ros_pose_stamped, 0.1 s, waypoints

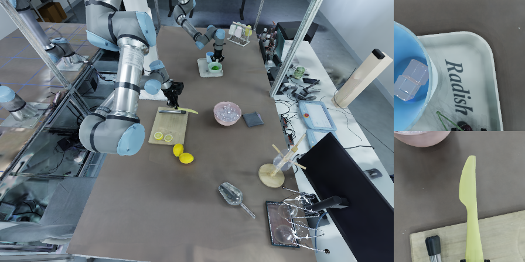R 233 -352 168, 27 -4 -96, -18 -98 -1, 21. L 518 389 22, -1 10 -99, 100 7 0, 29. Camera 418 -1145 1008, -3 58 -81, 100 7 1
right_pose: {position: {x: 0.2331, y: -0.3519, z: 0.1679}, orientation: {x: 0.986, y: -0.092, z: 0.138, w: 0.009}}
right_gripper: {position: 0.0209}
left_pose: {position: {x: 0.5185, y: 0.3891, z: 0.0216}, orientation: {x: -0.682, y: -0.730, z: -0.033, w: 0.038}}
left_gripper: {position: 0.0289}

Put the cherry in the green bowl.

right_pose: {position: {x: 0.2332, y: -0.3519, z: 0.1678}, orientation: {x: 0.986, y: -0.092, z: 0.135, w: 0.009}}
right_gripper: {position: 0.0000}
left_pose: {position: {x: 0.5163, y: 0.3887, z: 0.0215}, orientation: {x: -0.682, y: -0.730, z: -0.034, w: 0.038}}
left_gripper: {position: 0.0288}
